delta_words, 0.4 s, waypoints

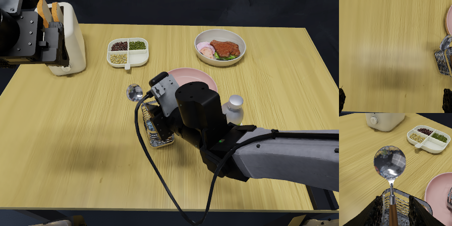R -37 429 333, -58 39 71, 75 -8 66, 28. L -229 260 299, 0 90 44, 100 -1 2, 94. Camera 572, 0 81 58, 100 0 0

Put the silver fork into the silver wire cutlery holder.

R right 35 up 27 away 18 tipnear 18 cw 8 tipright 8 open 1 L right 0
